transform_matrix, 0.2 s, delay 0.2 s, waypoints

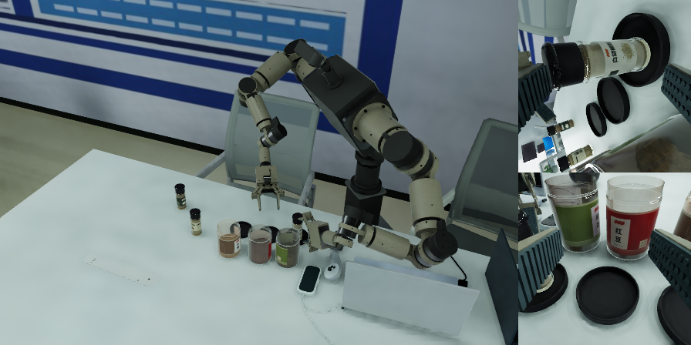R 381 166 112, 27 91 -32, 95 -30 -3, 61. L 300 291 82, 2 -85 -53, -1 53 -85, 75. Camera 927 1531 1276, -29 -77 -56, -94 35 0
right matrix: 0.122 0.955 0.271 0.381 0.296 -0.296 0.908 0.166 0.947 -0.031 -0.319 0.112; gripper: 0.061
left matrix: -1.000 -0.010 0.018 0.300 -0.020 0.529 -0.849 0.291 -0.001 -0.849 -0.529 0.082; gripper: 0.075

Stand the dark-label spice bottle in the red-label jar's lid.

right matrix: 0.225 0.790 0.570 0.501 0.224 -0.611 0.759 0.067 0.948 -0.043 -0.315 0.096; gripper: 0.062
left matrix: -1.000 -0.010 0.018 0.300 -0.020 0.529 -0.848 0.291 -0.001 -0.849 -0.529 0.083
